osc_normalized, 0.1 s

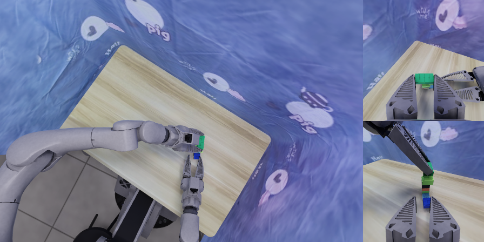R 466 -139 67, 76 24 -61, 30 -95 0, 46. L 547 -124 146, 19 -59 -78, -95 -31 1, 61. Camera 498 -51 1012, 11 5 -99, 43 -90 0

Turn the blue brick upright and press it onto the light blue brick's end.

[0.038, 0.012, -0.031, 0.000, 0.002, 0.005, 0.25, 0.000, 0.000, -0.007, 0.000, 0.000, 0.000, 0.08]
